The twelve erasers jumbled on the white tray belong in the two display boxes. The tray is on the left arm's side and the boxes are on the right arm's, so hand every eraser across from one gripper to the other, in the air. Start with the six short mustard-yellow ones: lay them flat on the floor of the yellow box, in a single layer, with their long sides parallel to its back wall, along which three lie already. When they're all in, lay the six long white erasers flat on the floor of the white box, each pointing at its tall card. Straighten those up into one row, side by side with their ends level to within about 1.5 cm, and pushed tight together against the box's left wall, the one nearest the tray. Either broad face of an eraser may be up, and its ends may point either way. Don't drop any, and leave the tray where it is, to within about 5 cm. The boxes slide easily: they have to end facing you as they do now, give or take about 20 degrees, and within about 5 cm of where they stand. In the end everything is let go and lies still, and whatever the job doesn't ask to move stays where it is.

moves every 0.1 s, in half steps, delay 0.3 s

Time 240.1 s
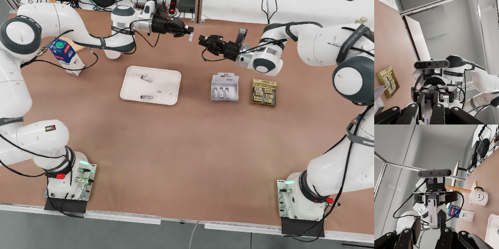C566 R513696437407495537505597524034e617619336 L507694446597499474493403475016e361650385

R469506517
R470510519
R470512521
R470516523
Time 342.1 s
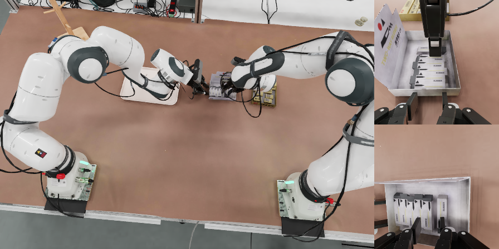C566 R551765411469595505595531490034e613621337 L529768415570571492489499401040e413647368

R500512504
R502510500
R502510500
R502510500
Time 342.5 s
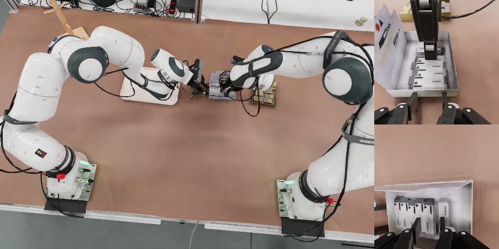C566 R550766413469595506594531489034e613622339 L529768415570571492489499401040e413647368

R502510500
R502510500
R502510500
R502510500
R502510500
R502510500
R502500500
R502490500
R502488500
R504488500
R514488499
R522488498
R528488497
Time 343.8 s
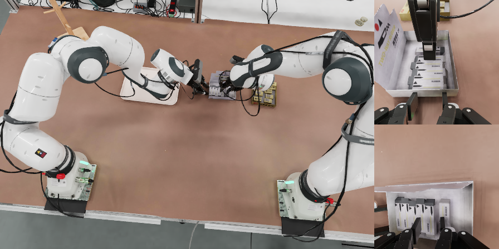C566 R550766414469595506594531489034e613622339 L529768415570571492489499401040e413647368

R531488493
R531490491
R527492487
R521494484498494500500
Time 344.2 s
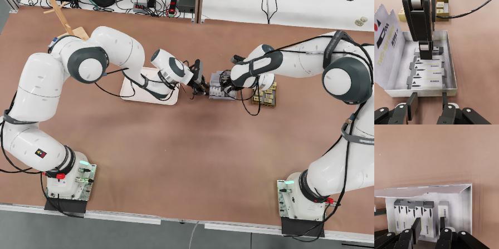C566 R552766415470595506594531488034e613622339 L529768415570571491489499401040e413647368

R516498482498494500500
R512500481498494500500
R512504481498494500500
R512508481498494500500
